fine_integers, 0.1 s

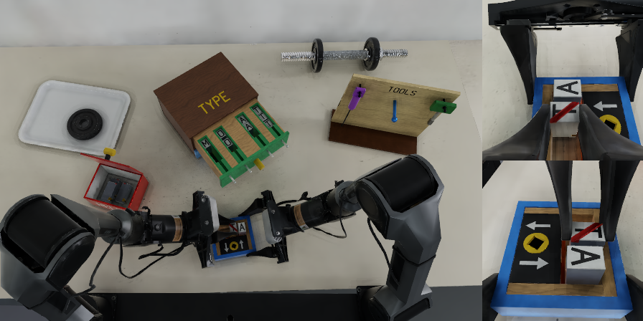R 162 -31 20, -14 81 -57, 99 16 0, 88. L 171 14 47, 11 -78 -61, -99 -14 -1, 22. Camera -1 -4 865, 38 -2 -92, -3 -100 1
16177,-3142,2024,-14810,-17480,-7732,8810,17128,1447,4708,18088,-15779,8903,2189

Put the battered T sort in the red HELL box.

16177,-3832,967,-15018,-17859,-7434,7604,17413,1451,5099,18215,-15682,8962,1662
